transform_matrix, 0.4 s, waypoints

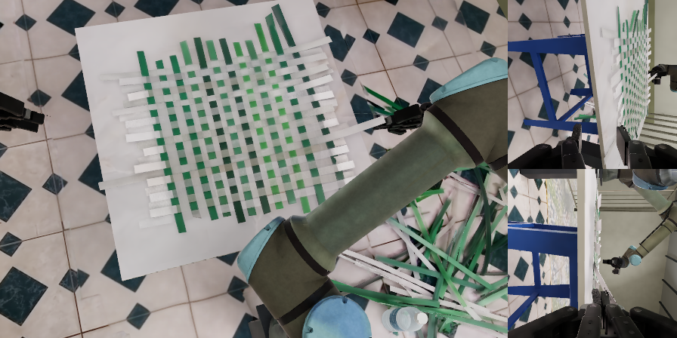R 393 -549 21, 14 99 -8, 0 8 100, 3. L 558 189 54, -26 -83 -50, -15 -48 86, 40. Camera 73 -1 981, 28 -22 -93, -29 -95 14
right matrix: -0.990 -0.001 0.144 0.393 0.143 0.083 0.986 -0.549 -0.013 0.997 -0.082 0.021; gripper: 0.003
left matrix: 0.954 -0.149 -0.259 0.558 -0.299 -0.479 -0.825 0.189 -0.001 0.865 -0.502 0.054; gripper: 0.040

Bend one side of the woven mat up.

right matrix: -0.988 0.011 0.153 0.389 0.153 0.148 0.977 -0.536 -0.012 0.989 -0.148 0.029; gripper: 0.000
left matrix: 0.955 -0.147 -0.259 0.558 -0.298 -0.479 -0.826 0.189 -0.002 0.866 -0.501 0.054
